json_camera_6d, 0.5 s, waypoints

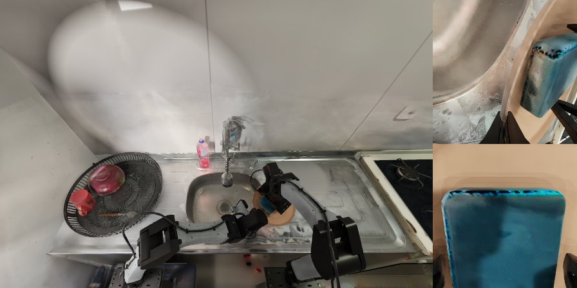R 260 266 825, 12 53 84, 62 62 -49, 92. L 196 329 789, 59 8 81, 50 -82 -28, 3. Camera 1013, -3 -66 -75
{"right": {"position": [0.260, 0.266, 0.825], "rotation": [0.775, -0.578, 0.254, 0.619, 0.617, -0.486], "gripper": 0.092}, "left": {"position": [0.196, 0.329, 0.789], "rotation": [-0.637, -0.566, 0.523, 0.499, -0.820, -0.280], "gripper": 0.003}}

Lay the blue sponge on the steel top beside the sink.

{"right": {"position": [0.260, 0.265, 0.825], "rotation": [0.775, -0.579, 0.254, 0.619, 0.617, -0.485], "gripper": 0.059}, "left": {"position": [0.196, 0.329, 0.789], "rotation": [-0.637, -0.567, 0.523, 0.499, -0.820, -0.280], "gripper": 0.000}}
